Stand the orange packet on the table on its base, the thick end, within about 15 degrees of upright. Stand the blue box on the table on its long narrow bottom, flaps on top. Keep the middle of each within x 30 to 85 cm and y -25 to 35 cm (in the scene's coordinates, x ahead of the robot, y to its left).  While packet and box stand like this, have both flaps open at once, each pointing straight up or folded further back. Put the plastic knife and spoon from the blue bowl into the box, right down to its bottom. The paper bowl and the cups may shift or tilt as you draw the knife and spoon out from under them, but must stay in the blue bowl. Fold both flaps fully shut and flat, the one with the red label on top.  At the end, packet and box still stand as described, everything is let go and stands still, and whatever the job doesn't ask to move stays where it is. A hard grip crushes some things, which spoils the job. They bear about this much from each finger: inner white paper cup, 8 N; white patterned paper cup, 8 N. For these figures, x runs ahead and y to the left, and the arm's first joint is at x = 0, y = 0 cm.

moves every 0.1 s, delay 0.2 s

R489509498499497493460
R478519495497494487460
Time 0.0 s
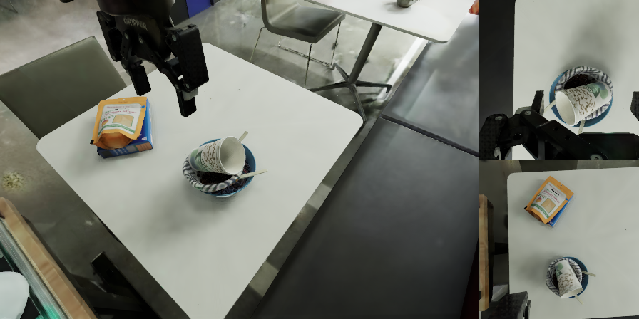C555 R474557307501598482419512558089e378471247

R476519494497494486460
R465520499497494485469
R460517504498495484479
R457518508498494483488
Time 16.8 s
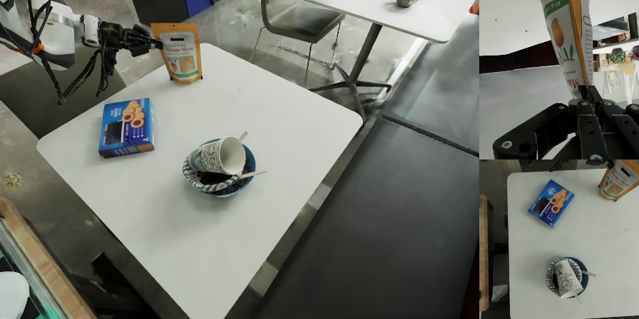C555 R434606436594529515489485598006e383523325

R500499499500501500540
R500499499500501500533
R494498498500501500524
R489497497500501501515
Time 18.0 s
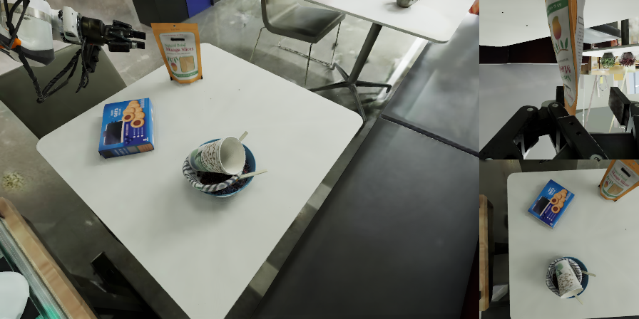C555 R421602435594529517483498598051e378519324

R467508465475490500500
R464509462475489499500
R464510460476489499500
R464511458477490499500
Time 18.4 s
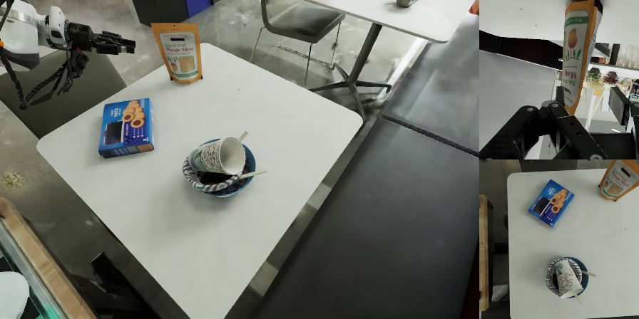C555 R412605429593532519473522594051e377514321

R474508466483493499500
R475508466483493499500
R475510465482492499500
R479509470485494500500
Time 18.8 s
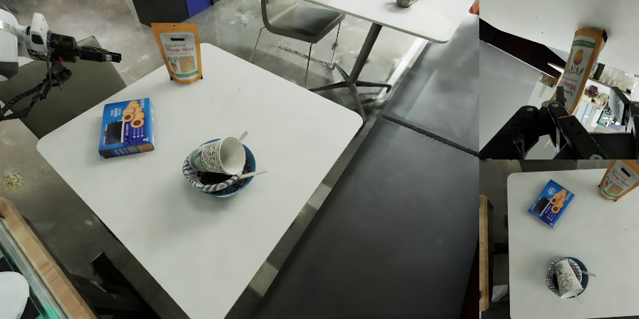C555 R402608420591535521465542584051e374509319

R476510467484493500500
R474511466482493499500
R478508470485494499500
R475510468483493499500
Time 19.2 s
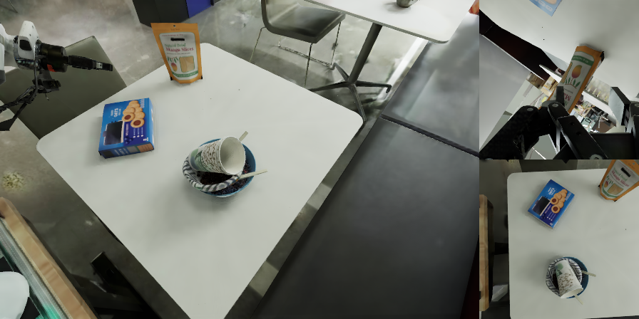C555 R395613411590537522459557571051e372506316

R474512466482492499500
R480509472485494500500
R479510470484493499500
R478511469481492499500
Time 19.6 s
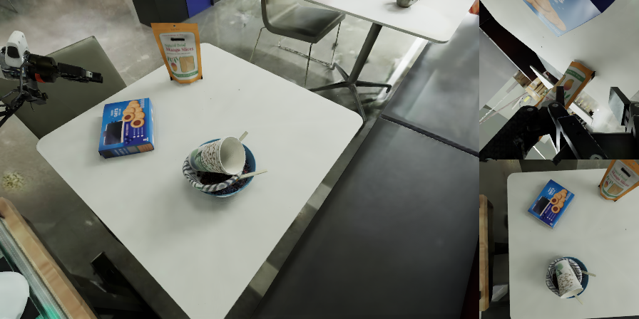C555 R389616404589539522456568559051e371505315

R477514467478491499500
R476516466477490499500
R480516468477490499500
R483516471477489499500
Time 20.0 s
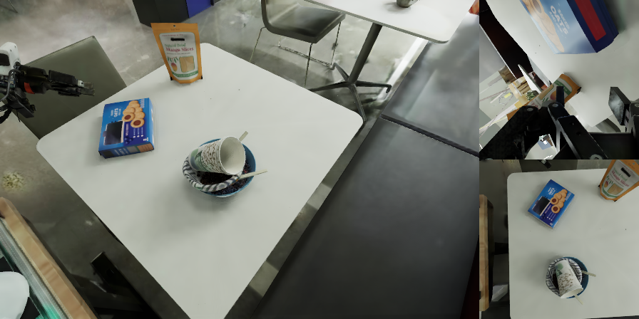C555 R382621395588542522453578540051e369504314

R489515476477489499500
R493515480477489499500
R498515486476490500500
R502516491476490501500
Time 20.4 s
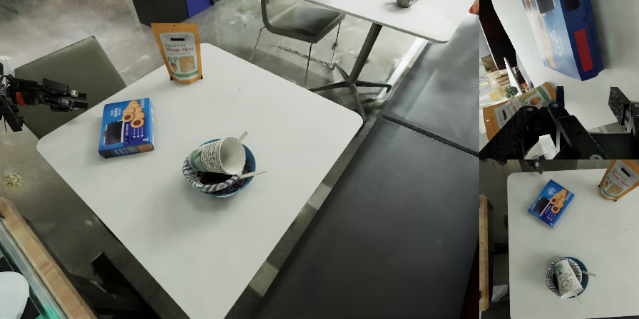C555 R378626387587544521453587515051e368504314

R509515497483493502500
R514514501490496503500
R516513503495499503500
R515512504498499503500
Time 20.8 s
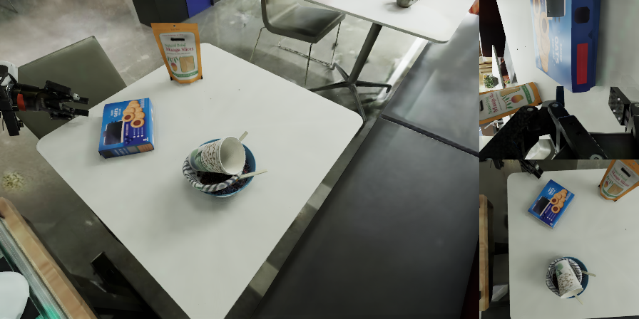C555 R380629384587546519455589491051e369504314

R512511505
R509511506501498503500
R507510506501498502500
R507510506
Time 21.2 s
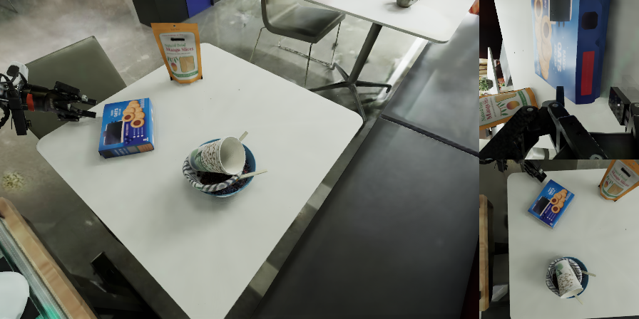C555 R385630385587546518455589489051e371504315

R507510506
R506510506501499503500
R504510505501499503500
R502509505501499503500
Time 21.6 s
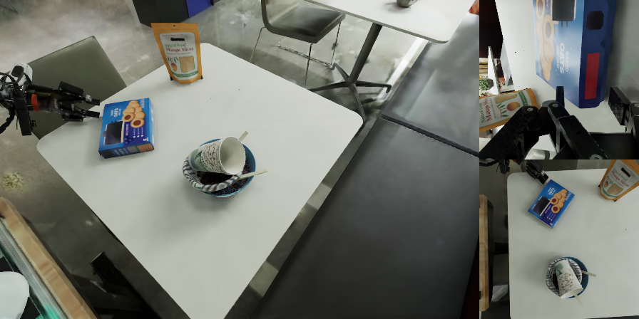C555 R387631385587546518455589489051e372504315

R500508504501499503500
R499508504501498503500
R499508504
R500507503
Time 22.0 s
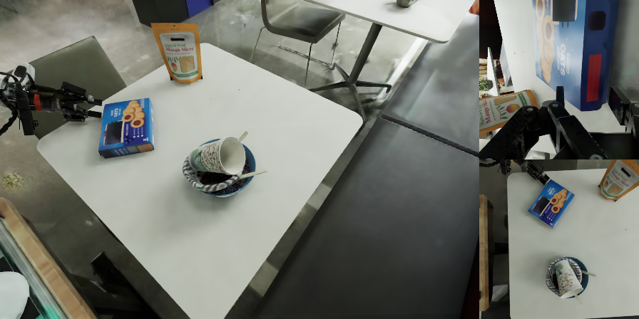C555 R388631386587547518455588489051e373504315

R500505502
R500503501
hold
hold
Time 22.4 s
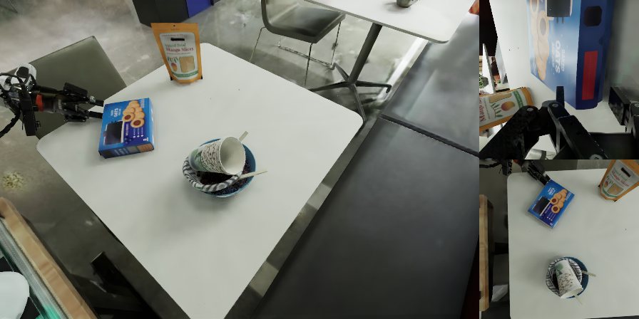C555 R388633386585548520453588488051e373504315

hold
hold
R502499501
R505499502500501499500
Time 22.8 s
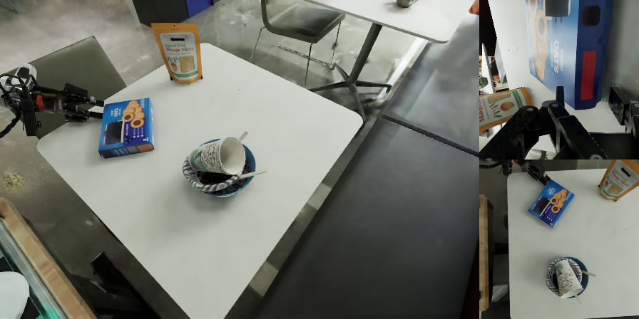C555 R388633386585549520453587489051e374504315

R508499503
R510499503
R509499504
R510500504
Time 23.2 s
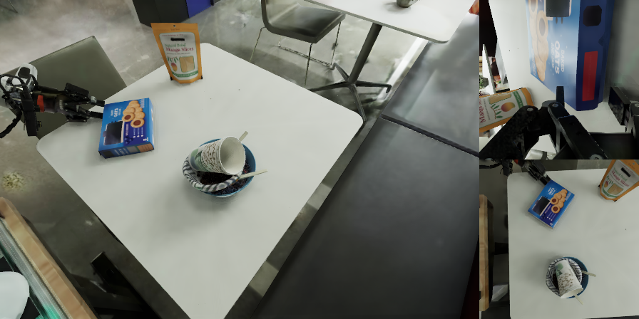C555 R389633387585548520453588489051e374504315

R509500504
R508500504
R505500503
R503500503
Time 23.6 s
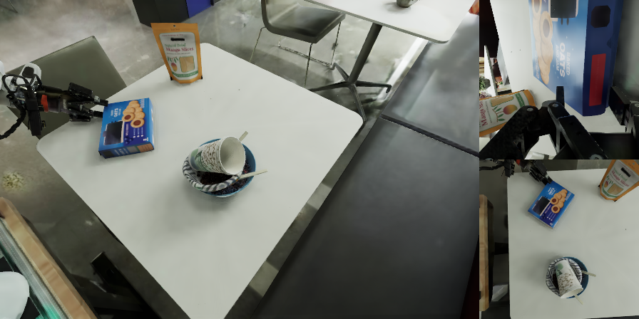C555 R392633387586548519453588490051e375504315

R502500502
R501500502
R501499502
R501499502
R500499502
R500499502
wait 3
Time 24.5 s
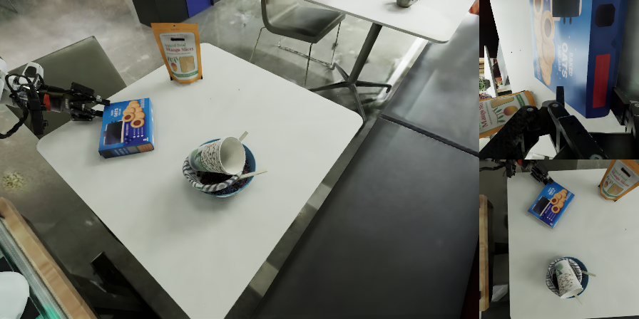C555 R393633388586548519453588490051e375504315

hold
hold
R500499500
R500498501
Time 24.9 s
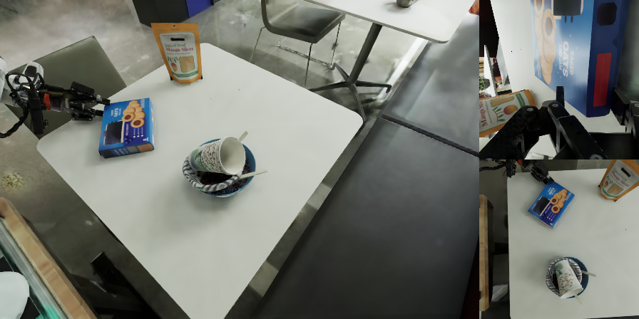C555 R393633388586548519453588489051e375504315

R500494501
R499489500
R497486499
R495484497
R493481496
R491480494
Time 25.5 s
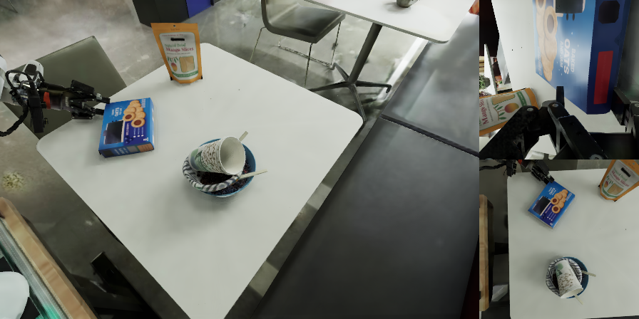C555 R393631389586548520454588489051e375504315

R491482493
R493483492
R497490492499503502500
R500495492499504503500
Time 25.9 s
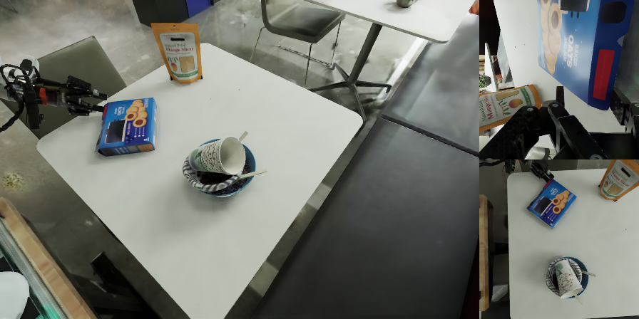C555 R391629390585548520453588489051e375503314

R501499493499505503500
R502502496499506504500
R502504498499506504500
R502506499499505504500
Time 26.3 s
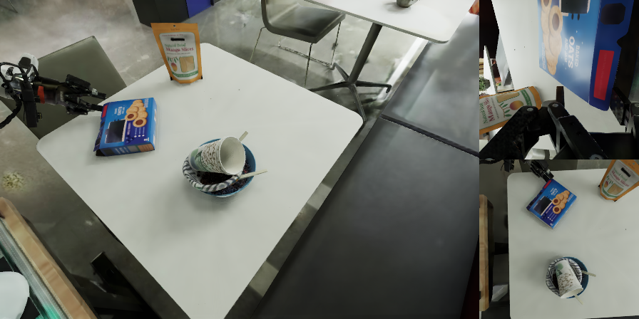C555 R391628389585549518451587490051e375502313

R501506498499504503500
R500505497498503503500
R499504496498503502500
R498503496499503502500
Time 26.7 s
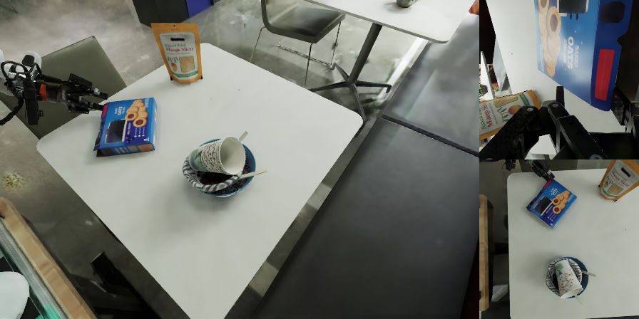C555 R392629390584551515449586492051e375502314

R498503496499502502500
R498503496
R499502496
R499501497
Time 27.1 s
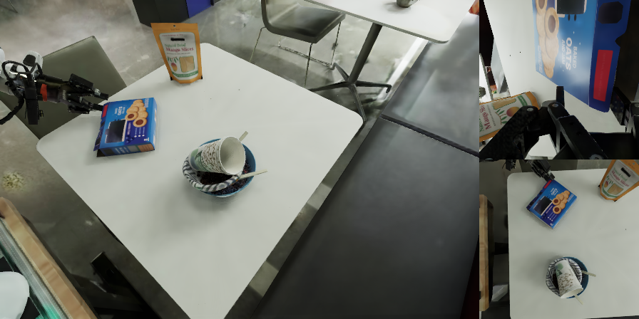C555 R392629390584552514448585492051e376502314

R499501498
hold
hold
hold
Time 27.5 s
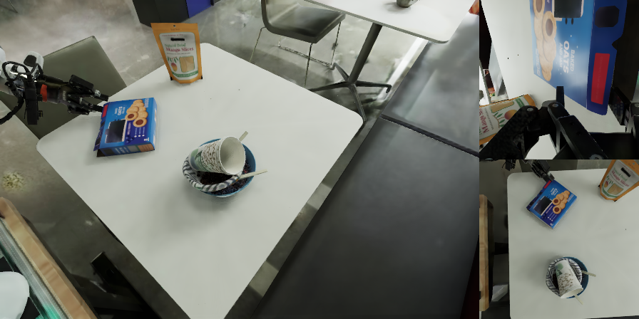C555 R392630389584553513448585492051e376502314

hold
hold
R500499500500500499460
R500499500500500499460
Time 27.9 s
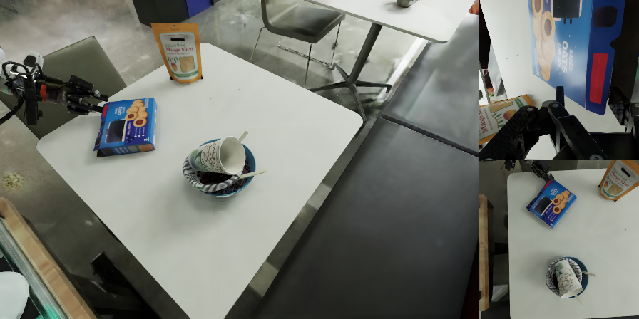C555 R392630389583553513447584491051e376502314

R500499500500500499460
R500499500500500499462
R501498500500500499472
R501498500500500499482
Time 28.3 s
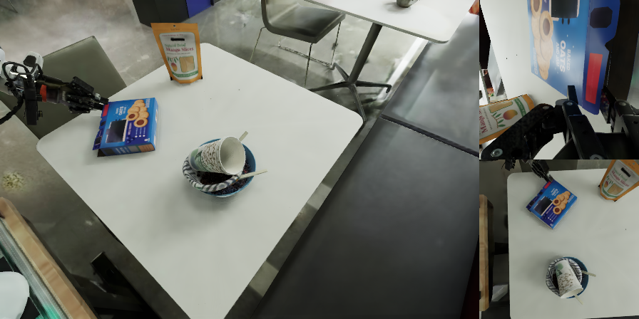C555 R391630389583554513447584491024e376502314

R501498500500500499491
hold
R499487500502504507500
R500474500504507513500
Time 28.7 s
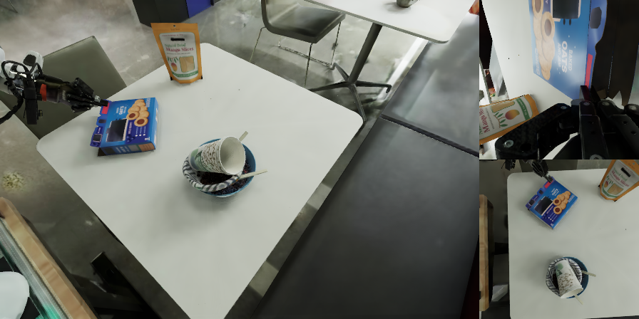C555 R392629389584553513448585492003e376502314

R500461500505510519498
R503448501506511521498
R508444499507511522498
R511445496507511522498
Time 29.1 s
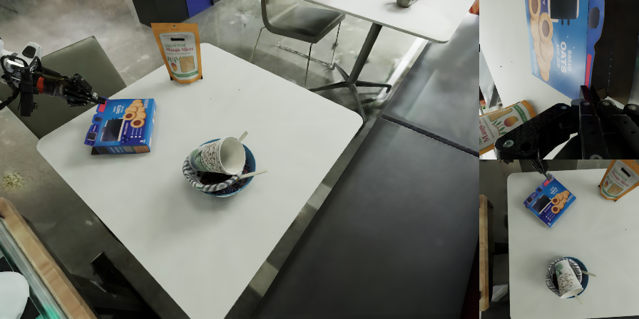C555 R391625390578562507438578498002e379498310

R516450493508511521498
R519454492507511521498
R523460492507510521498
R526463493507510520498
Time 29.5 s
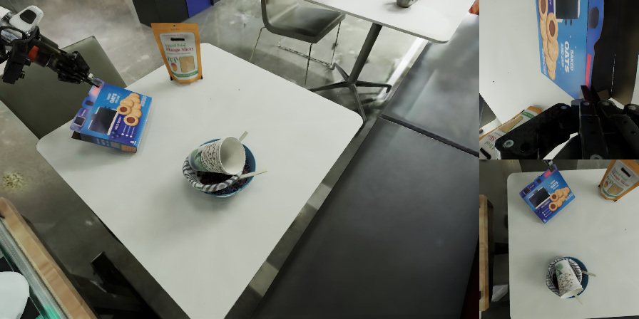C555 R393611392562579502422561511002e384488299

R529468494508511520498
R531471495508511520498
R532476495508511520498
R533480496507511520498
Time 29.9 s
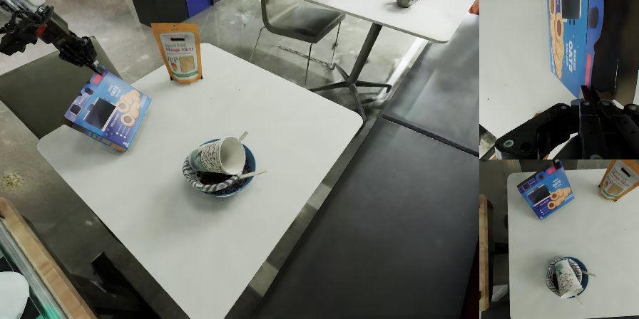C555 R401601393543591501412541525002e387482290

R533485496507512520498
R533489498507512520498
R533492500508512520498
R533493502508512519498
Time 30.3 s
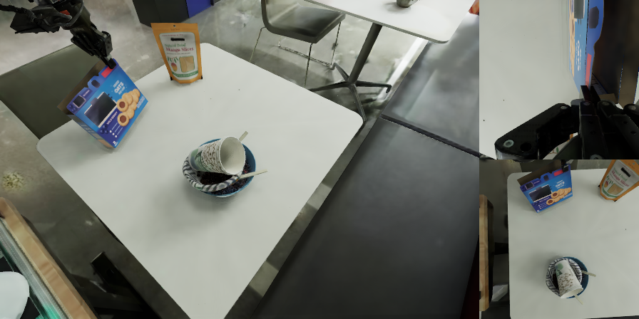C555 R411597393521598502409519538002e391480284

R531494503507512519498
R529495505507512520498
R525497507507512521498
R522498507507512521498
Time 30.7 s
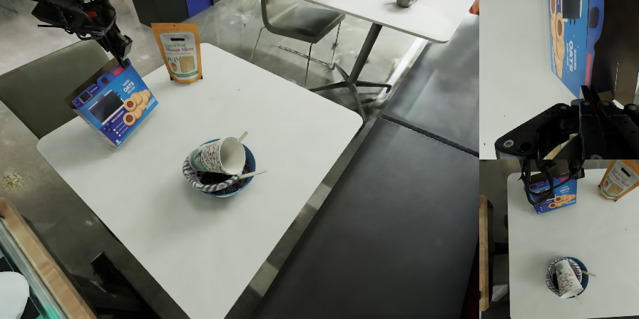C555 R420596392500600506413497550002e396480282

R515505506510508521498
R508511504512504521498
R504516503514502521498
R504519502515501520498
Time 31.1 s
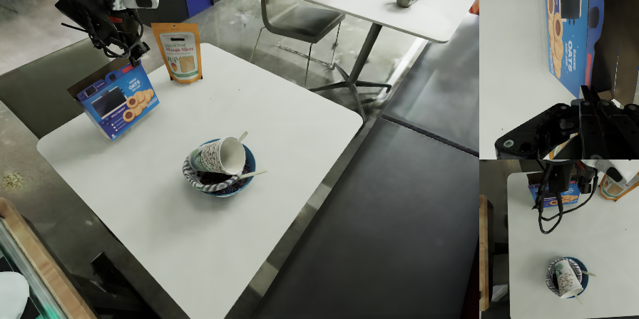C555 R426596393479597515422474557002e402482282

R504519500516501519498
R503517500516501518498
R504513499511501512498
R504509499507502506498
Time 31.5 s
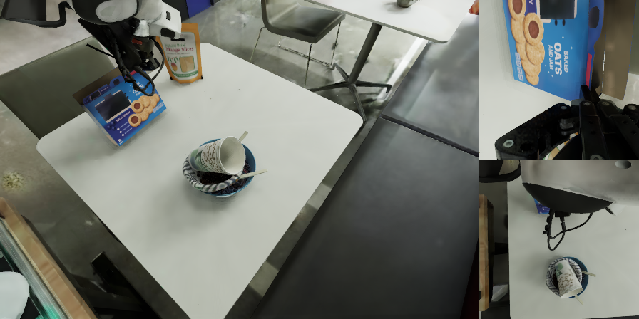C555 R427601394458586529431449552002e410485281

R508509493
R511510489
R516510485
R518510483
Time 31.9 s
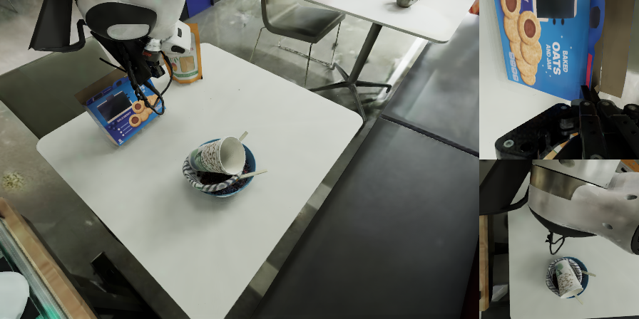C555 R427602394451579536437439548002e414487280

R517510482
R513510484
R510510486
R509510486
